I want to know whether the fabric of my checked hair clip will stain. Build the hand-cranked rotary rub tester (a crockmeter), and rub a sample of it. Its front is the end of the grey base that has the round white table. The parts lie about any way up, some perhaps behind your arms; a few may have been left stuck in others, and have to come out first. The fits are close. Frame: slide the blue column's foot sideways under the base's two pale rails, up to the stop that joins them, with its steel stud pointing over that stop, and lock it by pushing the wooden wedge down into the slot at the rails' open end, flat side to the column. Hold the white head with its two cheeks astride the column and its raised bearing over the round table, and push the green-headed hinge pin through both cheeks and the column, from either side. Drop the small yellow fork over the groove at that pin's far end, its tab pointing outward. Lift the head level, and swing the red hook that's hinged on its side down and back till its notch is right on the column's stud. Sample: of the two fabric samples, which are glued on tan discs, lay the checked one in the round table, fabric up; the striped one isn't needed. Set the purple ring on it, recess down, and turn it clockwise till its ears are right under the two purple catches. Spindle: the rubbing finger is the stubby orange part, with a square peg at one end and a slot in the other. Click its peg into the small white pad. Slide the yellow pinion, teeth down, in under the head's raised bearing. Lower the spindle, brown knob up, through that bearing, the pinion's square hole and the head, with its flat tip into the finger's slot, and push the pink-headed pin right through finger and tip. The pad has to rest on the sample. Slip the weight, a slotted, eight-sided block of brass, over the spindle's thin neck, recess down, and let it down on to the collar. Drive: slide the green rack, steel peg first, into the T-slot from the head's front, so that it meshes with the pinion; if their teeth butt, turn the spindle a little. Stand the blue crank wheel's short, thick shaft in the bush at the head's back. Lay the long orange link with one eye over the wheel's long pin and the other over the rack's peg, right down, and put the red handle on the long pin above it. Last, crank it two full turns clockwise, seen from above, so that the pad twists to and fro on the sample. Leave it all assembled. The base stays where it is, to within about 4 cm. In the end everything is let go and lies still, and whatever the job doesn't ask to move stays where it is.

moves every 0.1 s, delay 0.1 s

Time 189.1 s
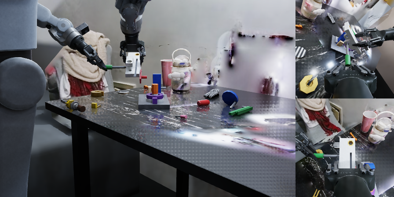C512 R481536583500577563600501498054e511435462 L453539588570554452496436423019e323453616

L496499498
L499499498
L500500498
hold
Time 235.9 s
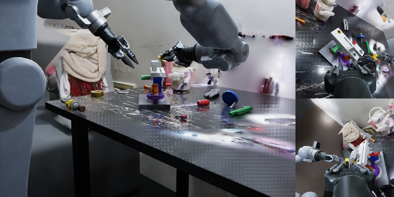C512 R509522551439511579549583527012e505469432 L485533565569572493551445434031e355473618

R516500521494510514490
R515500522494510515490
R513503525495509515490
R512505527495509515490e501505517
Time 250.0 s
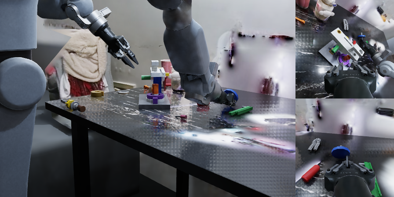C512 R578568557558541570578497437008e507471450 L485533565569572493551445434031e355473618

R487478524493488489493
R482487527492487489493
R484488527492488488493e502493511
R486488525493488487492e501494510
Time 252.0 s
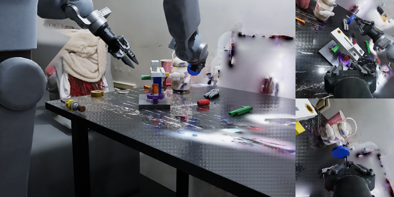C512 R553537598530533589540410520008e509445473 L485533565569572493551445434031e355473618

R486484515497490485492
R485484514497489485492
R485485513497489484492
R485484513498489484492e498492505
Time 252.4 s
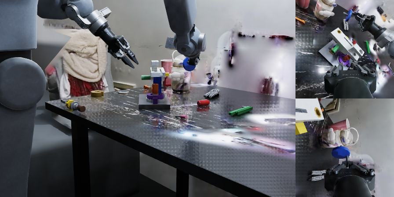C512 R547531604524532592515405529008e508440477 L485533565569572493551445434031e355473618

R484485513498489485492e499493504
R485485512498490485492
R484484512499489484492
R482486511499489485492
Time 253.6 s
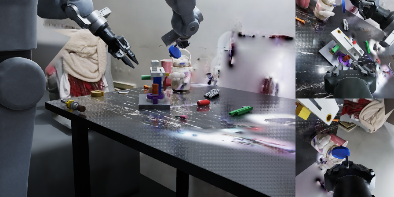C512 R526516615497532595438425523008e503426486 L485533565569572493551445434031e355473618

R482492502499489486492
R481492501498488486492
R480494500498487486492
R482496498499487486492e500494497
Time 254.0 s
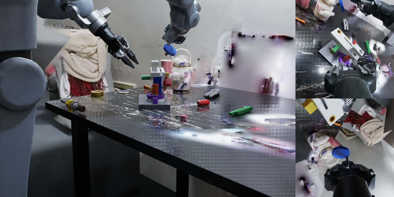C512 R519514615488535593421440513008e502422487 L485533565569572493551445434031e355473618

R482498496498487486492e501496495
R485496495499488488492
R483497495498487487492
R484500493497487486492
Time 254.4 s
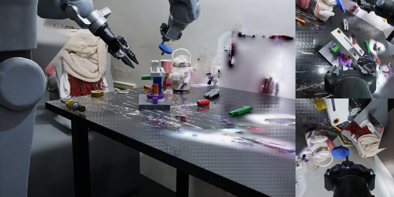C512 R512513613478542588410457498008e501419487 L485533565569572493551445434031e355473618

R484501492498487487492e499493497
R486502490497486487492e502496493
R488501489497487488492
R489501489497487488492
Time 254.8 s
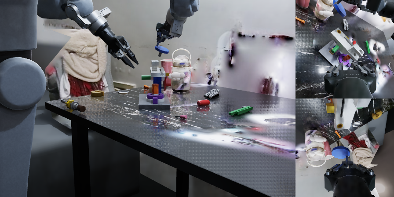C512 R506514610471550582405473483008e500415487 L485533565569572493551445434031e355473618

R489503487497487487492
R491505484496486487492e500493495
R492505482495486488492e502495491
R496502483496488490492
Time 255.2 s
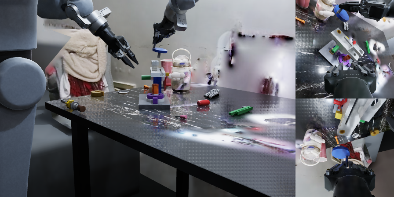C512 R502517603466562571408492462008e498410488 L485533565569572493551445434031e355473618

R496503483496488490492
R497504488497492493492
R498507493498496496492e506506492
R498510495499497497492e510512489
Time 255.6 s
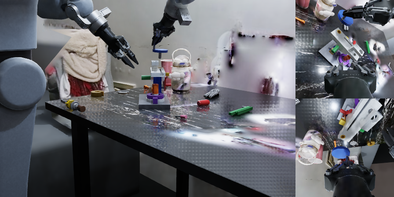C512 R501518598465569563413500451008e497409487 L485533565569572493551445434031e355473618

R498508498
R497508497499498500492
R498508497
R499508498500498498492e507510494
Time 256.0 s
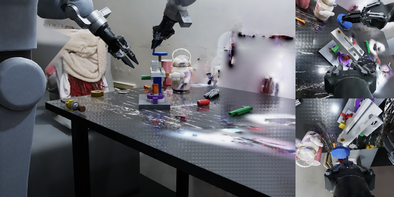C512 R501521597464570562414501450008e500411485 L485533565569572493551445434031e355473618

R499509497e508511492
R499505498500499500492
R498503498
hold
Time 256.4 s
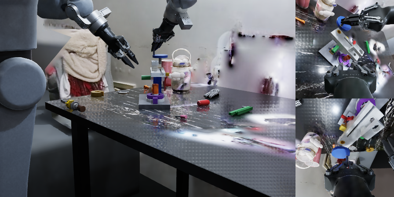C512 R501523596465571561415503448008e501414484 L485533565569572493551445434031e355473618

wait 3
R499504499499500500506
R499507498
R499507498498500501500
R500507498e506510495
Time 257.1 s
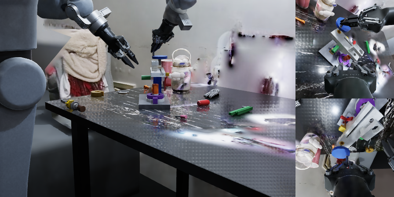C512 R500525595464572560415501447008e501415484 L485533565569572493551445434031e355473618

R500507499e507511493
R500505500
R501505500
R501505500
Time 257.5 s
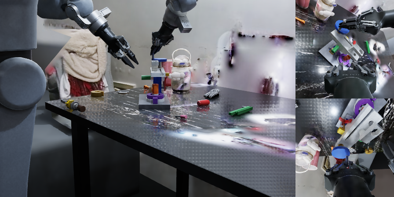C512 R500527595464572559415501447008e503417483 L485533565569572493551445434031e355473618

R501506500
R500507500e505511494
R500508500e506513493
R500506500
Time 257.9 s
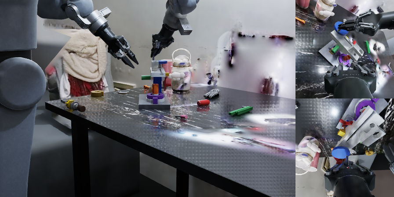C512 R500530595464572559415501447008e504420482 L485533565569572493551445434031e355473618

R500506500
R500507500
R500507500
R500507500e504510496
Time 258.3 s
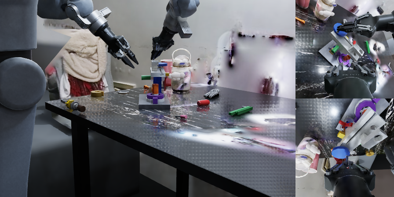C512 R501532595464572560415501448008e505423482 L485533565569572493551445434031e355473618

R500508500e504511495
R500506500
R500503500
R500502500
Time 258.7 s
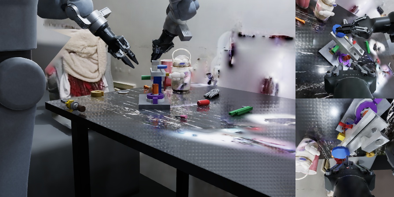C512 R500534595464572560415501447008e505426481 L485533565569572493551445434031e355473618

R500502499
hold
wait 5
R500501499499500500516
R500501499499500500516
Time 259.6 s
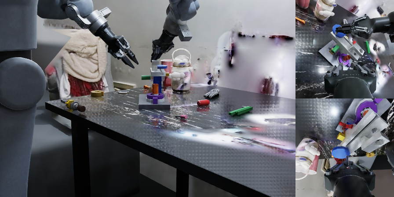C512 R500534595464572560415501448009e505426481 L485533565569572493551445434031e355473618

R500500500500500500512
hold
hold
hold
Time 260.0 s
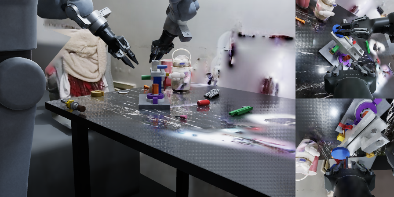C512 R500535595464572559415501448022e506425480 L485533565569572493551445434031e354472618

hold
R505489492 L498497503506503498506
R511478483 L496494505511506495506
R513478484 L495495502509506496500
R508482480500500499500 L496497501508506497500
R503485471499499499500 L497495503510506495500
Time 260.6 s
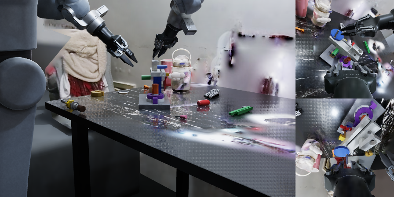C512 R504528588464572559415501447022e506420473 L484531567573568498542452423036e352471619

R505483468 L495495504510505495500
R500485467498499499533 L495496502509505496500
R495488466498499499533 L495496502510506497500
R493488465498499499523e499485467 L495496503510506497500
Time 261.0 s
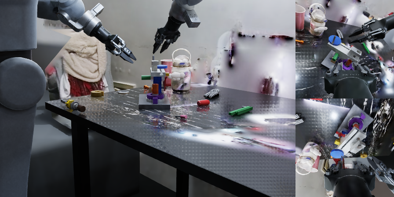C512 R504522575465574558416501446049e507413463 L483529569578563502532462413036e349469619

R495493477499500499507 L497497501506503498500
R492494479499500499500 L497498501506503498500
R487495471498499499500 L497495503510504496500
R486494466498499499500 L495495504511505496500
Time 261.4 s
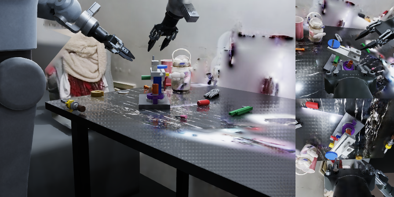C512 R502520565466575556416502446055e506409454 L482527570580559504527470408036e347468619

R490496478 L496498501506503499500
R486499480498499499500 L497498502506503499500e495503498
R482501475498499498500 L498495503510504497500e494503498
R477501470498498499500 L496495504511504497500
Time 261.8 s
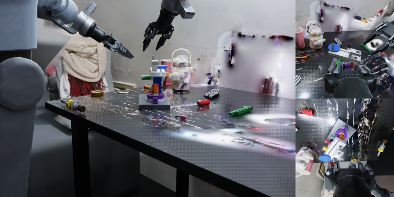C512 R496520554467578553417502445055e504405445 L481525572583555508520483403036e345467619

R484501480 L496498501506502498500
R482504485498499499500 L496499502507502498500
R476507483498499498500 L496497503510503498500
R468509479497499499500 L495497503511504498500
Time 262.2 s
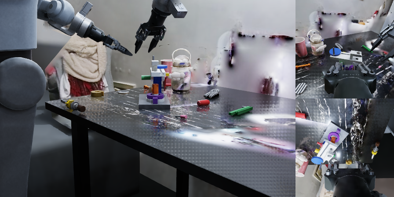C512 R488522546467580551418503443055e503403440 L480523573586550511516495401036e343467619

R479506486 L497497502507502498500
R478507490498499500500e501503495 L497498503507502499500
R475512490498499498500e502505497 L496496503510503498500
R465515489 L495496504511503498500
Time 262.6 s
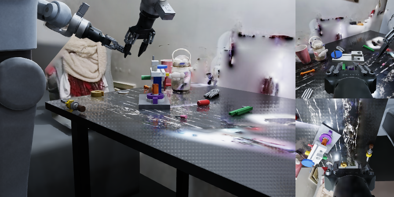C512 R479526541469582548418503443055e503403438 L479521574588546514512508401036e342466619

R476509492 L497498502507502499500
R476511494498498500500 L497498503507502498500
R474515496 L497496504510502498500
R464518495497498500500 L495497504511502498500
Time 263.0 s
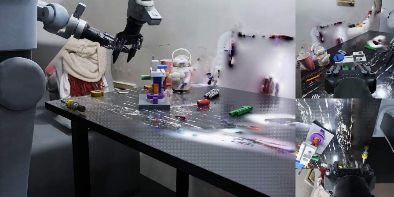C512 R468531539469583547419503442055e504404440 L478520576590541517509520402036e341466619

R476512496 L497497501507502499500
R476512499498498500500 L496499503507501500500
R474516501 L497495504511502498500
R465519499498498499500 L496496504512502498500
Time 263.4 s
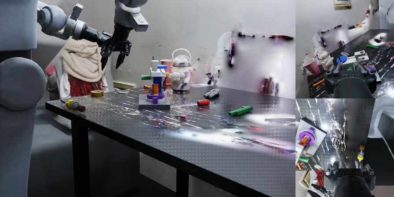C512 R458537539469584545420502441055e505407447 L477518577591536519507533406036e340465619

R476513498 L496499503507501499500e496503498
R476513500 L498500500e496503498
R474517504499500500500
R466521502497499500500
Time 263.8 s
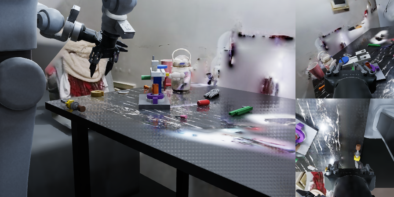C512 R450542540470585544420503440055e507411455 L476518578592534521506539408036e340466619

R477513501
R478513503
R476517508499499499500
R471520507
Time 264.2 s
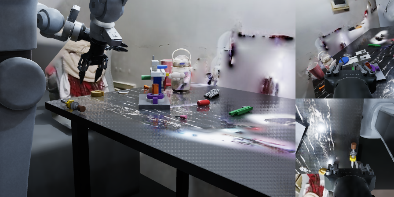C512 R439549542470586541421502439055e508419467 L476517578592534521506539408036e340466619

R479514506e500521519
R485513504
R488512507
R489512506499499500500
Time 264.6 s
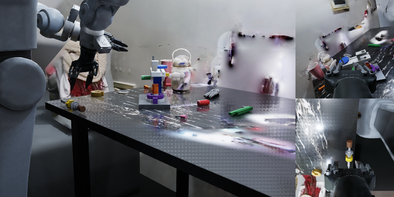C512 R431555544470586541421501439055e508427475 L476517578592534521506539408036e340466619

R492510505
R494508504
R495507503e502516501
R495506503e502517499
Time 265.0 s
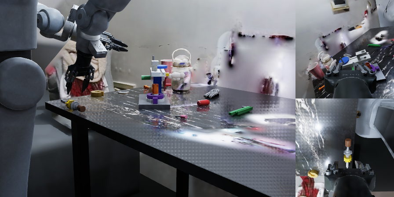C512 R428558545470587540422501438055e507431479 L476517578592534521506539408036e340466619

R496505504
R496505504
R496506503
R497504502
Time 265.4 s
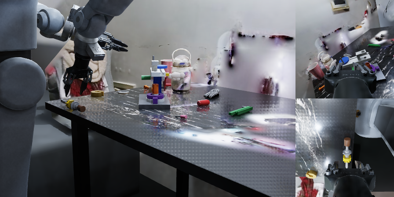C512 R427560546469586540422501438055e507435479 L476517578592534521506539408036e340466619

Re501507498
Re502505496
hold
hold
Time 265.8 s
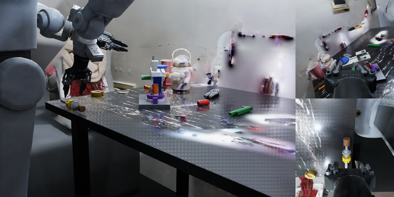C512 R426561547469586540422501438055e507438480 L476517578592534521506539408036e340466619

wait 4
R498508503499499499500
R496514506
R495513506
R496511505e500519499
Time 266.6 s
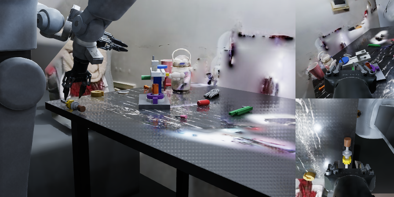C512 R425565548470587539422501437055e506441482 L476517578592534521506539408036e340466619

R496510505e501521496
R496509504
R497507504
R498505503
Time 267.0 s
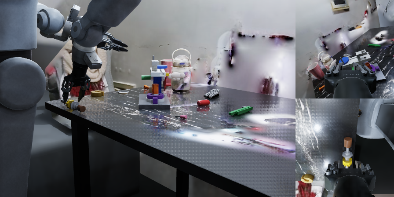C512 R424568550470587539422501437055e506447482 L476517578592534521506539408036e340466619

R498505503e501513495
R497505503e501515494
R497506502
R498503502501500500460
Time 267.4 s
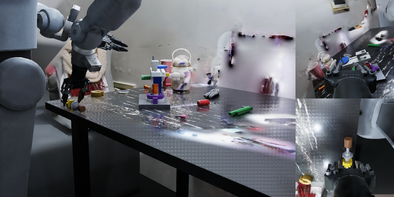C512 R423570551470587539422501437055e506450481 L476517578592534521506539408036e340466619

R499501501501500500460
R499500500500500500460
R499500499500500500468
R499500499500500500468
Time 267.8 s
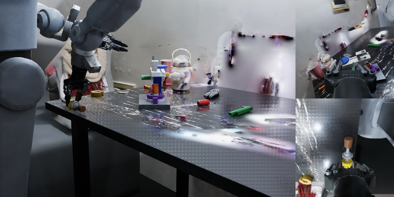C512 R423571551470587540422502437033e506451481 L476517578592534521506539408036e340466619

R499500499500500500468
hold
hold
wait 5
R502486499499502501490 L505497498506504497500
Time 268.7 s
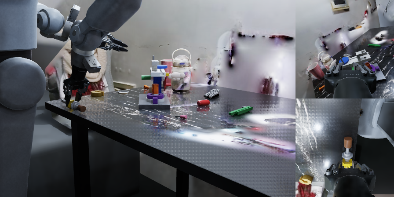C512 R423571551470587540422502437033e507450480 L476517578592534521506539408036e340466619

R505471498499504502490 L509493495513508494500
R514475499499510504490 L510496496515509494500
R520488495497515506490 L510496495515509495500
R523495493496518507490 L510496496515508495500
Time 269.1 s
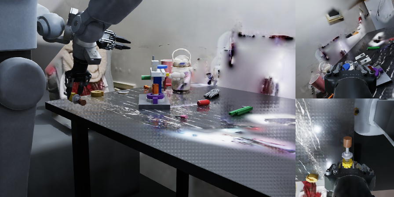C512 R426564549470587540416496446033e509447474 L480514575596522515500554416036e340466619

R522496495496518507490 L510496496515509494500
R522496496496517507490 L509496496515509494500
R522495497497517507490e504506467 L509497498515508494500
R522494497497518507490e503506467 L509496496515509494500
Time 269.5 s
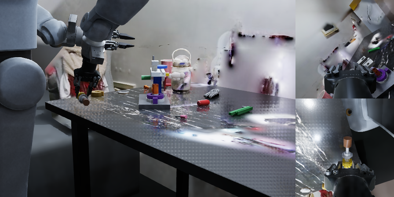C512 R436562546472586542405483473033e511449460 L484510572600509504496574433036e342465619

R521495496496518507490 L509497497515509495500e502501500
R521494497497518507490 L509497498515508495500e502501500
R521493497497518507490 L509496499515508494500
R521494497497517507490 L509496498516508494500
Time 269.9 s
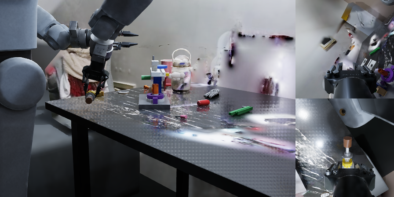C512 R445561543474586543404471500033e512450449 L487508570600501492495587452036e344464620

R521493498497517508490 L509497498516508494500
R522493498497518508490 L509497497515508494500
R524493499497518507490 L509497498516508495500
R523493499497517507490 L508497498516508495500
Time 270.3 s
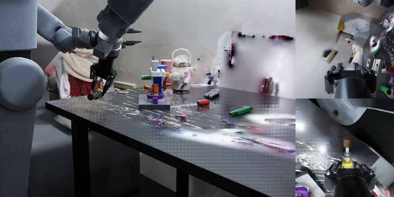C512 R452558542475586545411461525033e511450440 L491505567598495479499597474036e347462621

R523493499497517507490 L508496499516508494500
R523493499497518507490 L508498498516508495500
R523493499498518507490e495503478 L509497499516508495500
R523492499498517508490e495503478 L508496498516509495500e506498501
